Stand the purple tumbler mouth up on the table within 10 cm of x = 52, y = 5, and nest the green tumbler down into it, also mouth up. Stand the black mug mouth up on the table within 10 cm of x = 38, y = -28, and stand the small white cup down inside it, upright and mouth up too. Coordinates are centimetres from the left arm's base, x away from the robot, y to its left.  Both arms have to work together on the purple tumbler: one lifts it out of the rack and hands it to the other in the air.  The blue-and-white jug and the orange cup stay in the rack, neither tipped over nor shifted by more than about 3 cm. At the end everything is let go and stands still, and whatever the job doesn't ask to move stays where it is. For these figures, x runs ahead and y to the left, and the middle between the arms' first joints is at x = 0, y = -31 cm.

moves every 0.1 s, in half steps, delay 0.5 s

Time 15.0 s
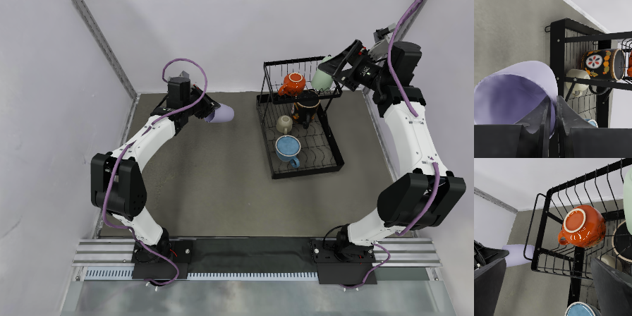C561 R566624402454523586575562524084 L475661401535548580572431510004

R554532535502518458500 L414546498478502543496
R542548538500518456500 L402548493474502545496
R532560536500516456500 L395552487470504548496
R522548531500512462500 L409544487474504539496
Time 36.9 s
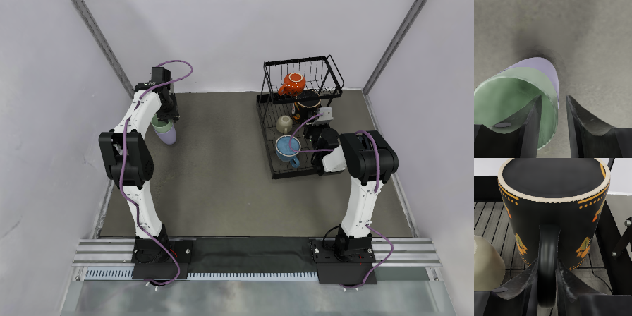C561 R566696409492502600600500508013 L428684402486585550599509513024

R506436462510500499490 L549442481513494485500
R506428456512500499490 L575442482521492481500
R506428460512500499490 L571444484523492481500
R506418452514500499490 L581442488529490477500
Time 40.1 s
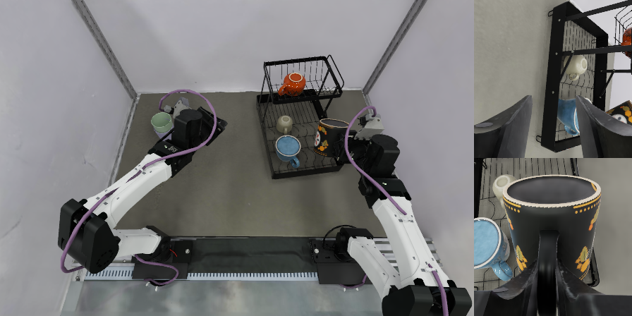C561 R578665359493540591598518500013 L482657371525540588565426515043

R438366505515506555490 L535468434511506447500
R426374504513508557490 L533460438513506443500
R418384500511510558490 L527462439511506441505
R420390498509516560490 L523464439509506441505
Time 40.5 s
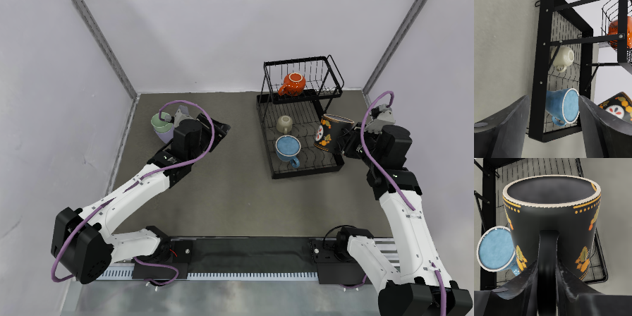C561 R577657359490543590594534494013 L485656363531533589554417512049

R424394498509522560490 L523466445507508444506
R426392498509524562490 L524464451507508448500
R422394500509528562490 L533466476506506458500
R420394500507530564490 L542466496504504468500
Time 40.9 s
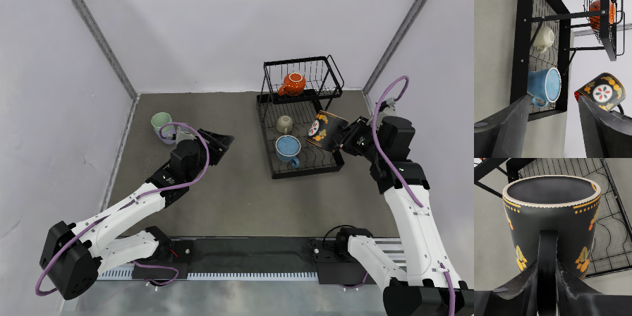C561 R568652357484547587585552487013 L488656353540524589538408508050

R416400500507532564490 L539466510505502478500
R416406500505536566490 L533472512505500484500
R444406509513532555490 L520464509507500486500
R451408513515534553490 L514464505507500488500
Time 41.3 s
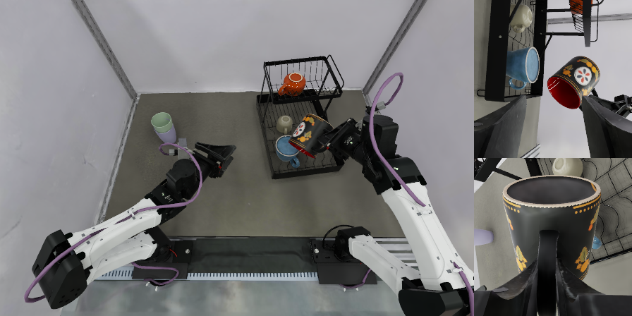C561 R555651353479555581571566474013 L491657345547515587519402506056

R455408516517532551490 L512468503505502490500
R455408518517532549490 L510476501504502492500
R457410516518524543490 L512478501502502492500
R463410518518524541490 L512478501504502492500
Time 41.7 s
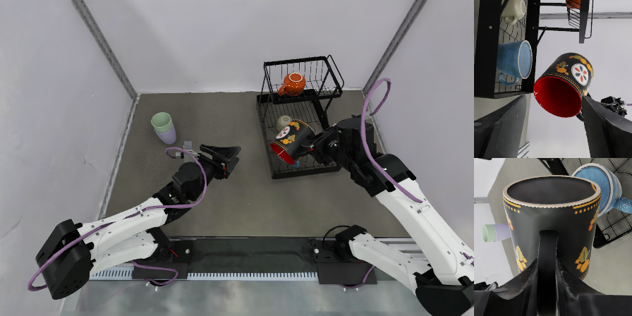C561 R541652349476561576555573459013 L495657346547513587515401507056

R471408521522524539490 L512478501504502494500
R471404521524522539490 L512478501504502494500
R473402521524520537490 L512478499504504494500
R473404523524518535490 L512478499504504494500
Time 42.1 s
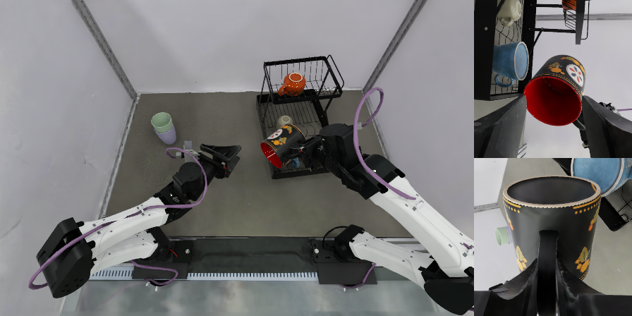C561 R535653347477563574543575450013 L495657346547512587513401506056

R475406523524518535490 L510478499504504494500
R477406523524516533490 L510478499502502494500
R479402523524514533490 L508480500502502494500
R479404523524514533490 L504486500
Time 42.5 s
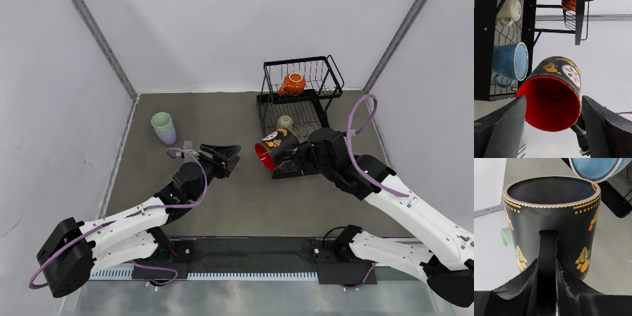C561 R532654346478564574536576445013 L495657346547512588513401506056

R483402525526514531490
R485402525527512529490
R489400525527510527490 L498504500
R491402526527510527490
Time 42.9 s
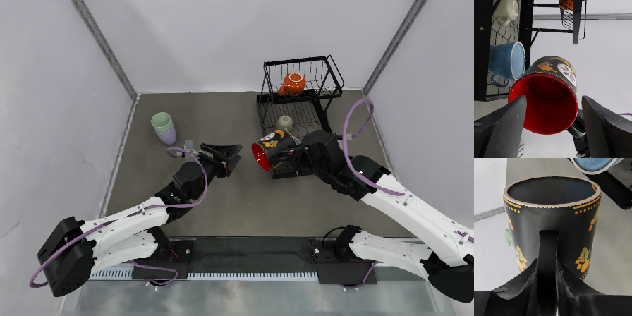C561 R530654345479565573531576442013 L496654346548509587510401505056

R491402526527510527490
R491400526527510527490
R491404524527510525490
R491418520523506521490
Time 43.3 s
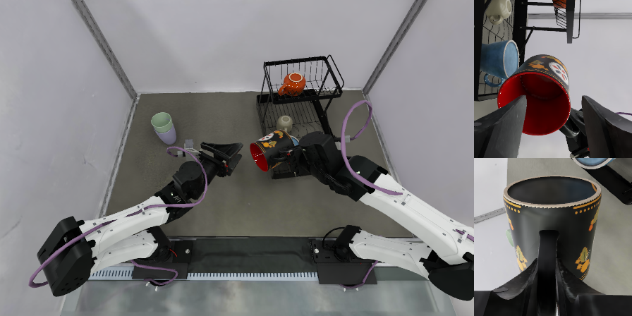C561 R529655345479565573529576442013 L496654346548509587510401505056

R491440514519504517490
R490466508513500511490
R492486506506500506490
R492498502
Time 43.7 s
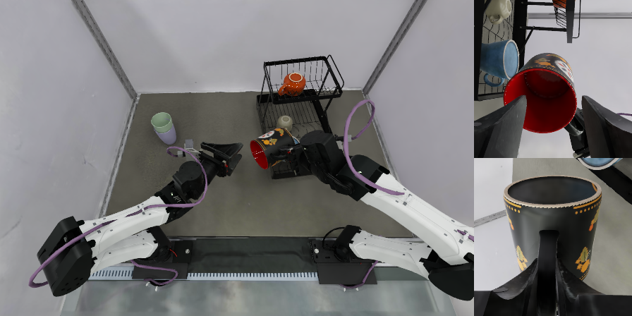C561 R529648347478560577524580445013 L496654346548509587510401505056

R494504500
R496508500
R498508500
R498508500
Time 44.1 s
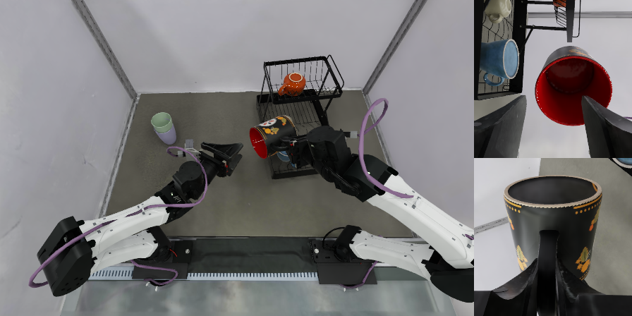C561 R528642349477553582518585450013 L496654346548509587510401505056

R498510500
R498510500
R498508500
R498508500
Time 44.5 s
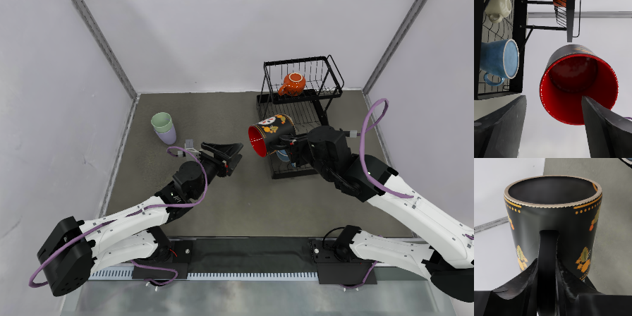C561 R528641349476552582517585451013 L496654346548509587510401505056

R498508500
R500506500
R500506498
R500504498
R500504498
R500504498
R500504498
R500504498
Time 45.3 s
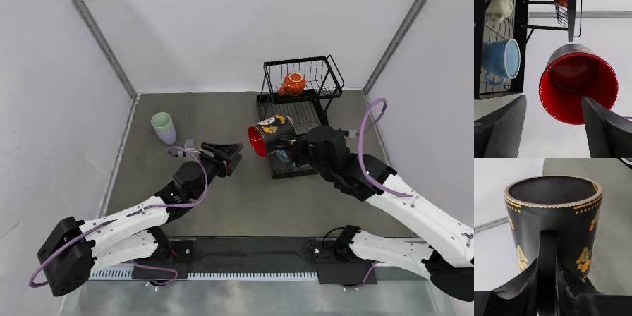C561 R528642349476553582518585450013 L496654346548509587510401505056

R500504498
R500504498
R500504498
R500504498
R500504498 L525508511502500498500
R500504498 L549514520506502496500
R500504498 L569518527506502494500
L578506528509502490500
L570474529513500483500
L564446533517496479500
L545448528515496481500
L535458520511496485500
L519474513506496492460
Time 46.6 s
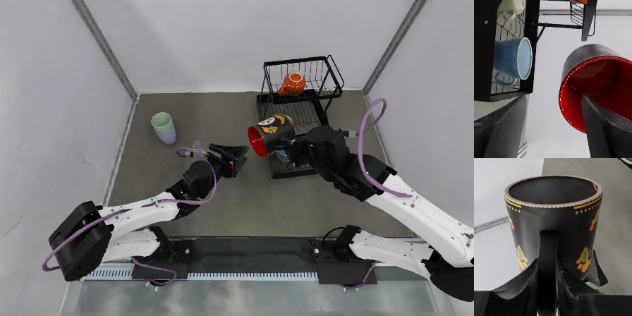C561 R528642349476553582518585450013 L503664349550516585515402509056

L512486507504496494460
L510486503504496496460
L510488503502498496482
L510488503502498496487
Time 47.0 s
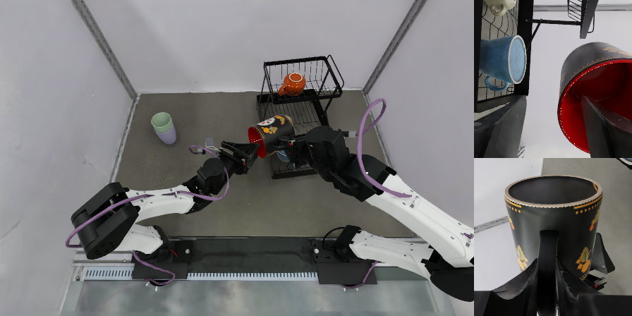C561 R528642349476553581518585450013 L511662352551509586510401504056

L510492505502498496495
L510492505502498496495
L512492505502498496495
R502498500500500502535 L510492505
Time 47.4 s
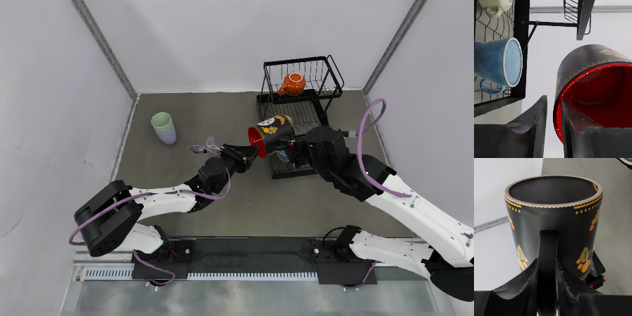C561 R528642349476553581518585450013 L511661353550508586509401504006

R500498498500498502535 L508492504
R500500496498498500532 L506490504
R504526492492498490500 L504458504509498488496
R507518488492498492500 L500448500511498487496
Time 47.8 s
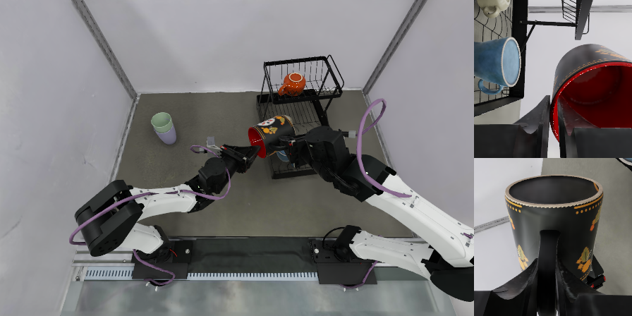C561 R528642349477553582518585450014 L512661353550508586509400504006

R509510484494498494500 L494446498511498487496
R516494461494498494500 L480446493511500489496
R521478443496498496500 L467446490512500493496
R527472433496496492500 L464442506510500505496
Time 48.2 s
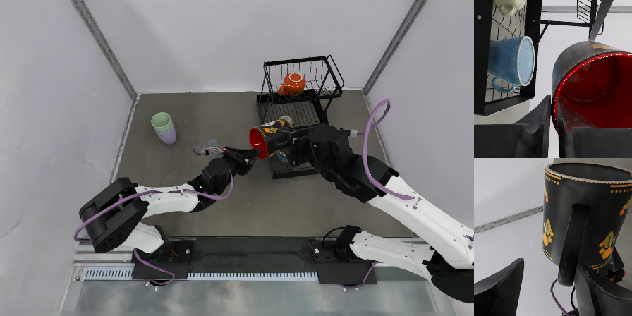C561 R527638349474548584514587454048 L512666353550514586513401508005

R533476436495496486500 L467444520511500515496
R530512464494488470500 L472456541508500532496
R521558487492478454500 L483454553506502538496
R518586505493468442500 L489442553508508540496
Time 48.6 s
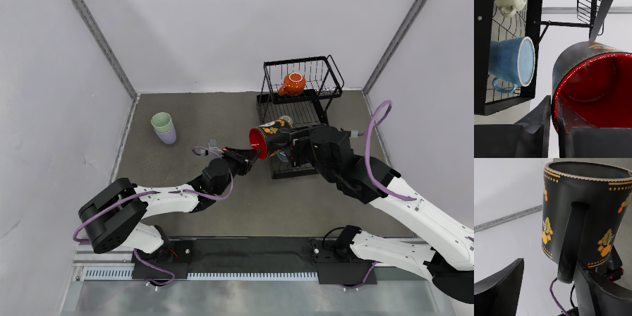C561 R527637346472548583514588454048 L511665352549514586515401507005

R515592513497458440500 L491438553508512538496
R515596517501450442500 L488448549506514540496
R511596519505444444500 L486462549502514544496
R513596523509442447500 L482476545498516546496
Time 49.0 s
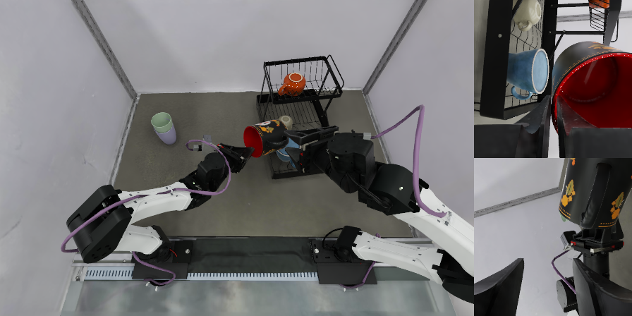C561 R529627338465542584514591460048 L505667357543525587534407510005

R513590525514440451500 L478482541496518546496
R519588529518438455506 L474482539496518546496
R524588533520438457506 L472478537496520544496
R530584533524440461511 L472476533494522544496
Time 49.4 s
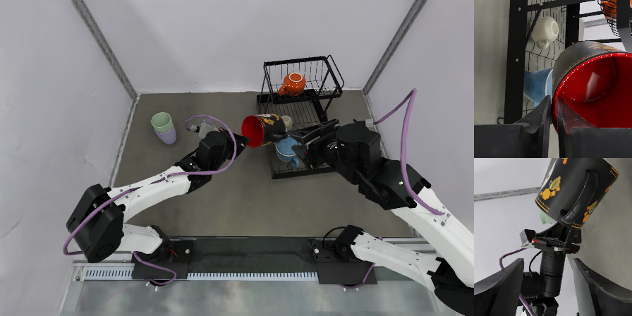C561 R533633343464546581537587467048 L503663365538535585556418509005

R532580532528440463507 L470476532492522542496
R534582532530442464511 L467480528490524543496
R538580532532442466506 L463486522488526543496
R542582532534444468510 L463494516484528543496
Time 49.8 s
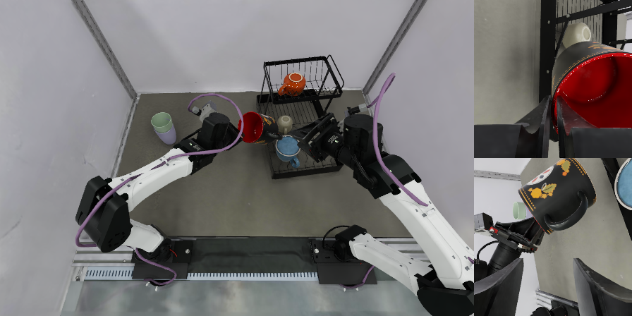C561 R538642351457546578558580485053 L498665371531551580578438510005

R546580530537446470506 L462500510482528543496
R545580528539450470511 L470512506480530541496
R545578526541450472507 L478524501476530541496
R540580530543452474511 L490540495474530539496
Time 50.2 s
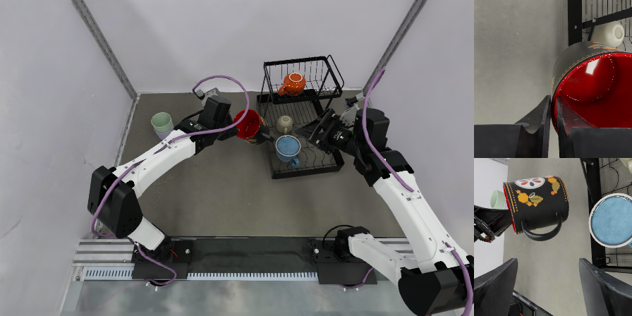C561 R546650358448541575570570510064 L493665376523563574591460505005

R536582534543454474506 L499554490472530539496
R517566519529464483505 L497540486479522527496
R507566522529468483500 L499528482483518519496
R501566528531470484500 L501514482487514515496
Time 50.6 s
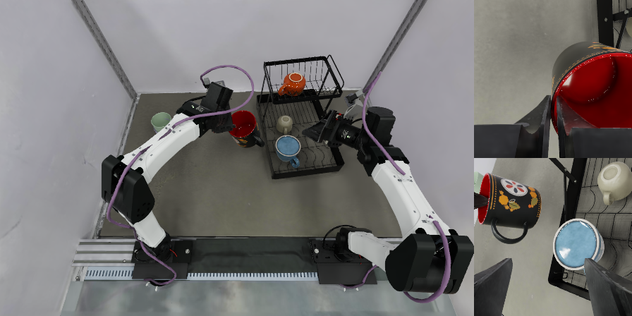C561 R555659366440535572575555536076 L488667379516574566598482497005

R503568528525474487500 L505500488492512508496
R502582534521478487500 L505498490494508506496
R496580538523480487500 L497502486494504504496
R492574540525480487500 L493502484494502504496
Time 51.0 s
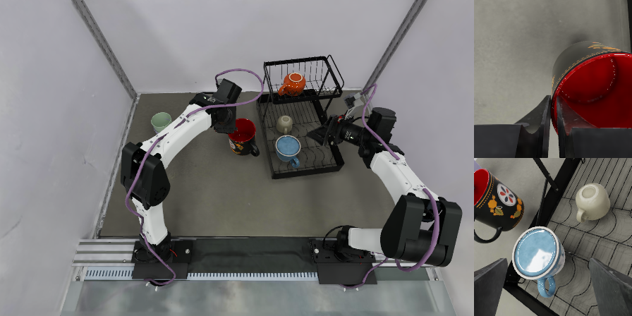C561 R560667373433528569574538556081 L488676380509583555599497487005

R486574541521480489500 L493500486494502502496
R482564537519482489500 L493500486494502502496
R478550533520484491500 L493500486494502502496
R478536531518484493500 L495500486494502502496
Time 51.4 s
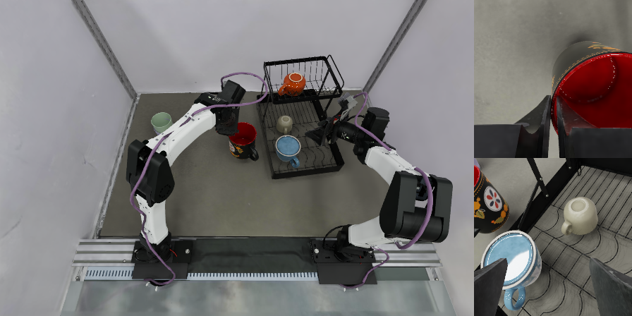C561 R561674381429522566570522568081 L489677379509585552599500483005

R483526527516486493500 L495500486494502502496
R487522519510488495500 L495500486494502502496
R486526509504490496500 L495498488494502500496
R484530503498490498500 L497498490
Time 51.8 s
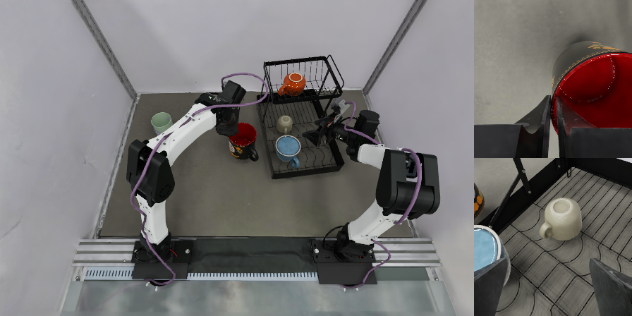C561 R561684388426519565567511573081 L489677379508585553599501483005

R484536499494492498500 L500496494
R486540499492492498500 L502494498
R486542499492492498500 L502494500
R488540499492492498500 L504494502
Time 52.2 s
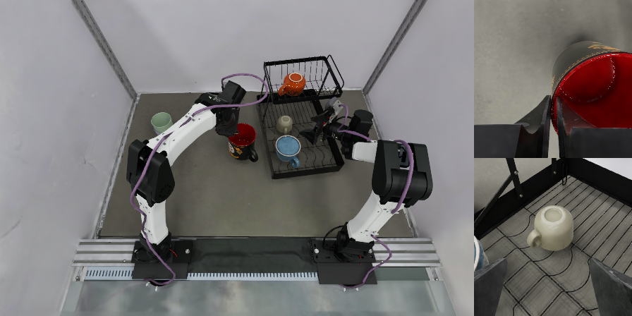C561 R560685393425515564565501576081 L488678378507586551599502483005

R490536497490494501500 L502494502
R492530494490494501500 L502494502
R492526492490494501500 L500496502
R492528490490494501500
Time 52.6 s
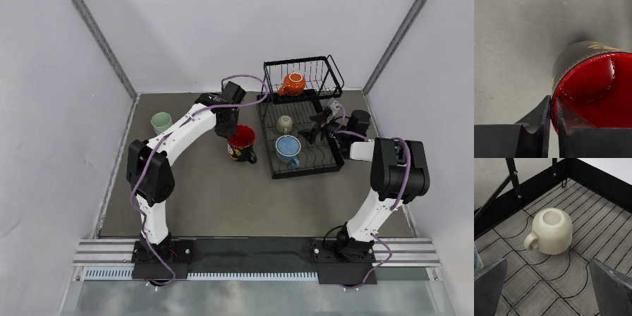C561 R558687394424514564564498577081 L488678377507586550598502483005

R492528490488494501500
R492528490488494501500
R494522490488496501500
R496514492492498500500
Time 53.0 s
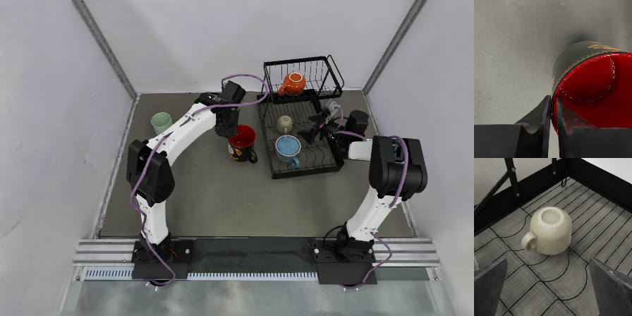C561 R558688395424514563564497577081 L488678377508586550598501482005

R498510492494500500500
R500504496
hold
hold
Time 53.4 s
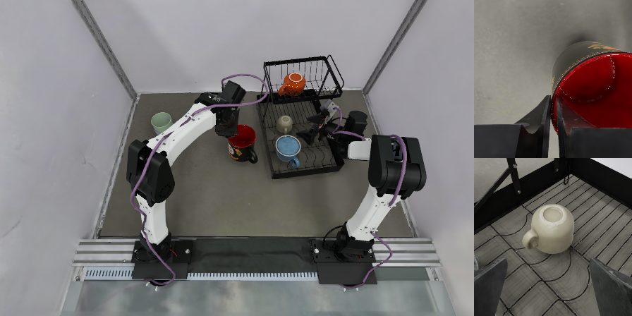C561 R557691394423516561562499578081 L488678377508586550598501482005

hold
hold
hold
R490522506 L500516498504498498496
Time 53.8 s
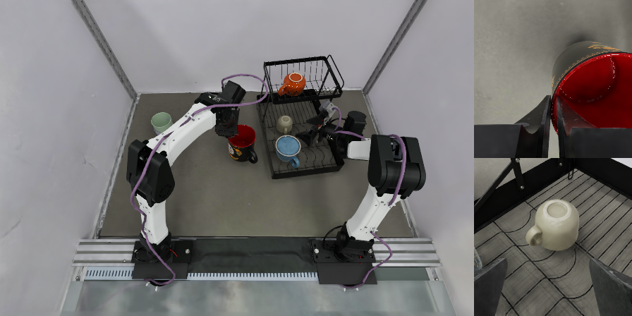C561 R557692394422517561562501579081 L488678377508586550598501482005

R481546515502502502500 L500532498506496496496
R471556527506502502500 L500552494506496496496
R468556540508504504500 L496558492504494498496
R468528548512508505500 L498546498504494496496
R471500560516510507500 L502532506506494496496
R473480563520512509500 L504516508508494494496
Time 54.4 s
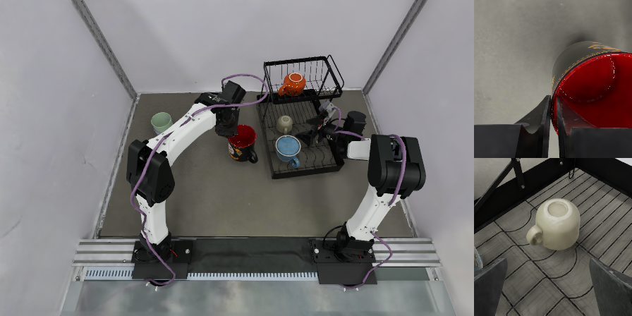C561 R555695394421517559561501580081 L488681377508586550598501482005

R473478563518514509500 L502514504504494496496
R475482557514516509500 L498512496
R475482555515518511500 L494512492
R479482553513518511500 L494512490498494500520
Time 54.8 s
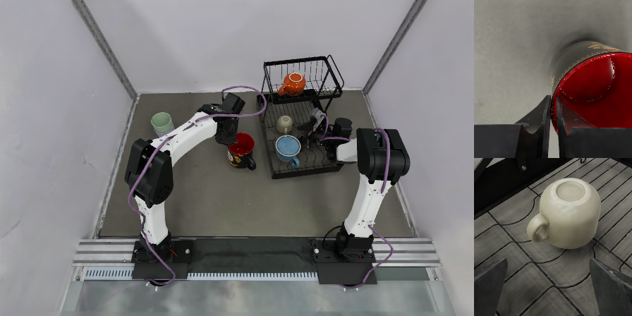C561 R549705397421517559560503580081 L488688376508586550598501482005

R482482549513516511500 L494512490498494500520
R492486536508514510500 L494498492498494500519
R497490526506512508500 L489498489494496504500
R503490518504512506500 L487490483490498508500
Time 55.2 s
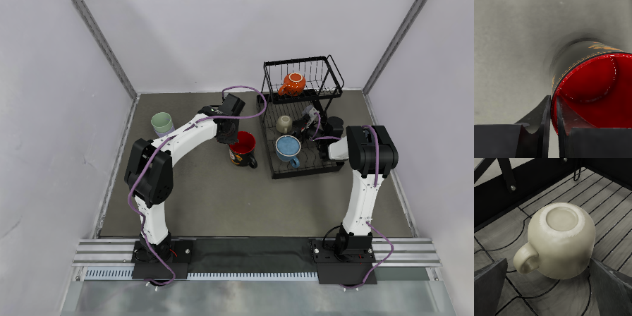C561 R544704403422511562562501578081 L489689378509585552598500482005

R507492516504510504500 L487474483490500508500
R507492514504508502500 L491446478494500506509
R507492514504508502500 L495432472498502502509
R505492512504506502500 L492446468496502504506
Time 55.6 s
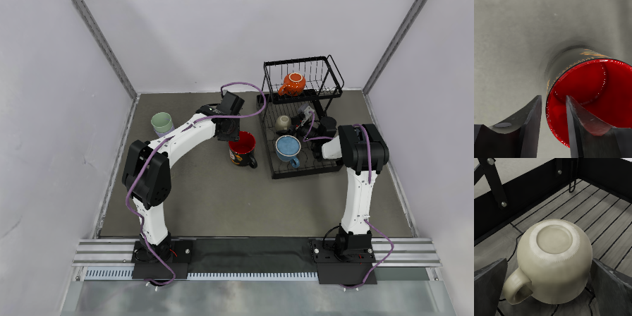C561 R540705407424507564565501576081 L490685379513582556599496484024

R505492512504506502472 L504454458502504498500
R505492512504506502472 L513466449506504492500
R503492512504506502479 L521468441509506486500
R503492510504504502482 L527466441515508481500
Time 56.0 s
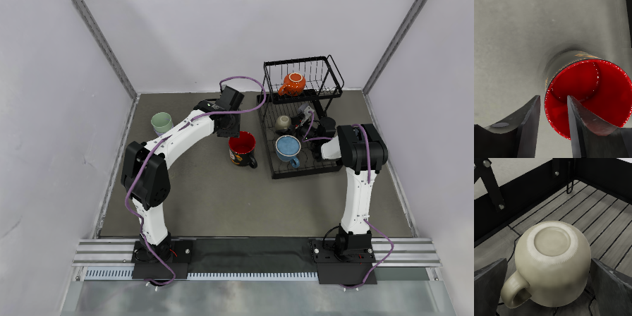C561 R540705407425507565566501576081 L491677380514580558599494484032

R506484504504502502482 L531462446519508477500
R510476495504500500482 L532462450521508475500
R521472483 L532464450519508473500
R535468470502500498490 L530466450519508473500
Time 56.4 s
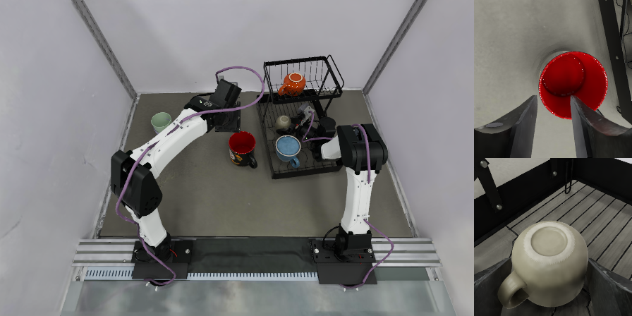C561 R541705408426507566567501575073 L492665375521574564598488482033

R550464453500500498490 L528466451519510471500
R569462444500502496490 L525470449519510471500
R577454442504502496490 L523472447519510471500
R575450442506500496490 L523472445519512471500
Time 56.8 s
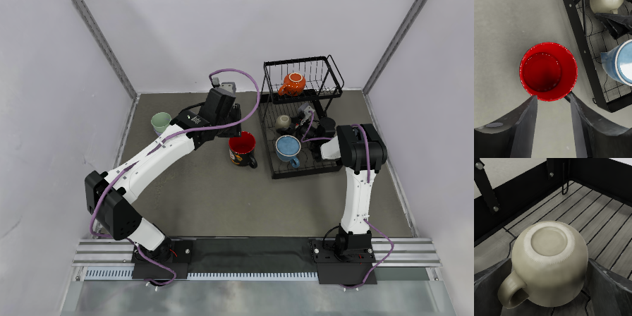C561 R541705408426506567567501574073 L495653366534559573594476476033

R563432445508496500490 L521476447517512473500
R552416451508494502490 L518480451515512473500
R536422458508492504490 L516494465509508482500
R528420453498490508490 L516500465509510482500
